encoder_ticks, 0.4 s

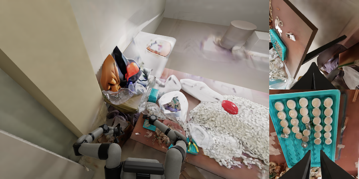R joints -35 25 -53 -92 -32 67 -72, 469 -116 42, -1 -1 -100, 94 -34 0, 15. L joints -33 65 -61 -95 -72 -41 9, 344 174 55, 12 -70 -70, -11 69 -71, 0. Camera -72 33 1257, 63 4 -77, 6 -100 0
1654,2332,1440,998,1683,2812,1229,15,1674,2784,1354,971,1228,1584,2156,0

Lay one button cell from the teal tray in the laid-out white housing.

1661,2334,1445,992,1681,2809,1239,14,1674,2784,1354,971,1228,1584,2156,0
